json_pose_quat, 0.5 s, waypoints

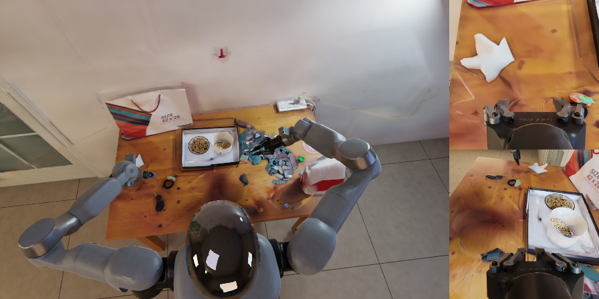R 541 -190 133, 6 75 -66, 100 1 10, 18. L 504 361 78, 37 -1 -93, -4 -100 -1, 80. Camera -86 -8 1303, 49 -3 -87, -11 -99 -3
{"right": {"position": [0.541, -0.190, 0.133], "rotation": [0.260, -0.626, -0.661, -0.322], "gripper": 0.018}, "left": {"position": [0.504, 0.361, 0.078], "rotation": [0.001, 0.982, -0.020, 0.187], "gripper": 0.080}}

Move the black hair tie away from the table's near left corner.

{"left": {"position": [0.465, 0.289, 0.089], "rotation": [0.006, 0.984, -0.046, 0.171]}}
